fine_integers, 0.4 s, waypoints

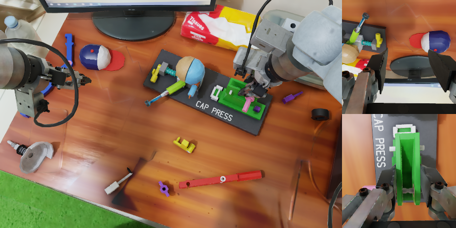R 582 -65 104, 2 26 -96, 99 -11 -1, 24. L 452 291 194, 41 -21 -89, 7 98 -20, 50. Camera 240 4 842, 29 10 -95, 32 -95 0
58195,-6505,10437,-21977,-19590,-2830,2397,45165,29107,19433,435,26969,-2900,4970

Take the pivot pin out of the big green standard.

58189,-6595,10220,-21980,-19619,-2820,0,47837,13413,16862,-900,25224,-6185,4952
